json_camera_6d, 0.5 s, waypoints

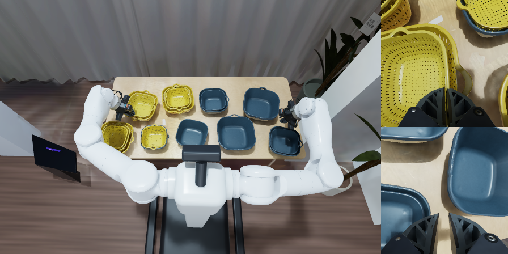R 505 -45 1256, -19 17 97, 10 -97 20, 12. L -340 -76 1338, 41 32 86, -29 93 -21, 2. Camera 1240, 0 -46 -89
{"right": {"position": [0.505, -0.045, 1.256], "rotation": [-0.976, -0.138, -0.166, 0.104, -0.975, 0.196], "gripper": 0.012}, "left": {"position": [-0.340, -0.076, 1.338], "rotation": [0.864, 0.169, -0.474, -0.295, 0.933, -0.205], "gripper": 0.002}}

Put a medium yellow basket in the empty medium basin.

{"right": {"position": [0.505, -0.045, 1.256], "rotation": [-0.977, -0.138, -0.165, 0.105, -0.975, 0.197], "gripper": 0.012}, "left": {"position": [-0.307, -0.096, 1.263], "rotation": [0.864, 0.171, -0.474, -0.292, 0.937, -0.194], "gripper": 0.000}}
